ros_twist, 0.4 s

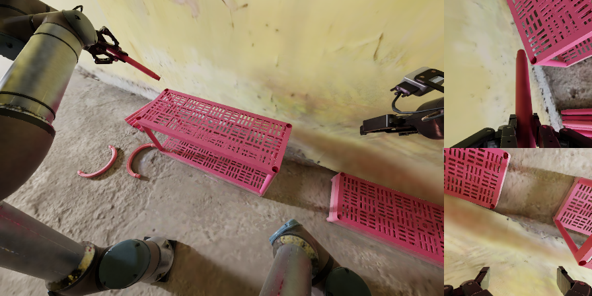R 370 -365 435, 47 -1 -88, -1 100 -2, 87. L 686 498 455, 49 -43 -76, -55 52 -65, 24. Camera 74 1 774, 53 10 -84, 11 -99 -5

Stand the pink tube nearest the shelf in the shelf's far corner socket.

right_twist: {linear: {x: 0.000, y: 0.000, z: 0.000}, angular: {x: 0.00, y: 0.00, z: 0.00}}
right_gripper: {position: 0.087}
left_twist: {linear: {x: -0.001, y: -0.078, z: 0.059}, angular: {x: 0.36, y: -0.38, z: -0.50}}
left_gripper: {position: 0.000}
